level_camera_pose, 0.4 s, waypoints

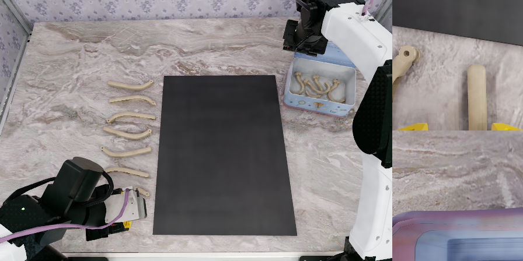R 260 599 543, 15 88 46, 96 -1 -29, 28. L -176 666 126, 43 88 18, 18 12 -98, 33. Camera 704, -2 90 44, 100 2 0
R565650386515588546596499471028 L456667281543588518518512402033

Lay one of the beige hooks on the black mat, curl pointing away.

R566643371515587548596499472028
